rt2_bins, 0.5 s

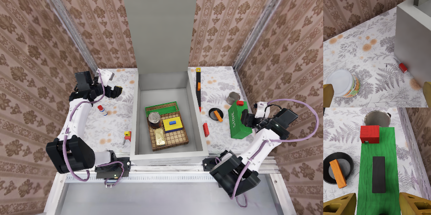R 214 -441 177, 70 -8 -71, -12 -99 -1, 44. L 394 299 240, 76 -33 -57, -46 -88 -11, 92. Camera -108 3 845, 50 3 -87, 0 -100 -3

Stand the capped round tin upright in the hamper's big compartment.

0 128 128 128 128 128 128 136 148 154 89 119 135 169 0
